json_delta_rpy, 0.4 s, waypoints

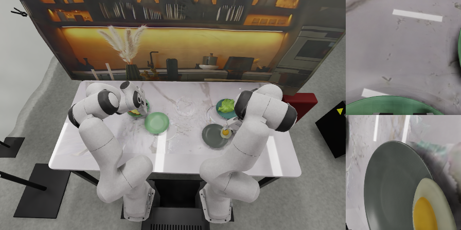R 387 -338 60, -21 74 -64, 15 -62 -77, 78. L 595 234 46, 12 -32 -94, -98 -19 -5, 15. Camera -199 -8 1183, 53 3 -85, 2 -100 -2

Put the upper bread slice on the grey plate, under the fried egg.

{"right": {"position": {"x": -2.0, "y": 10.0, "z": 1.7}, "rotation": {"roll": 0.7, "pitch": -1.0, "yaw": -1.1}}, "left": {"position": {"x": 10.1, "y": -2.9, "z": -10.9}, "rotation": {"roll": 0.6, "pitch": -1.2, "yaw": -0.1}, "grip": 0.21}}
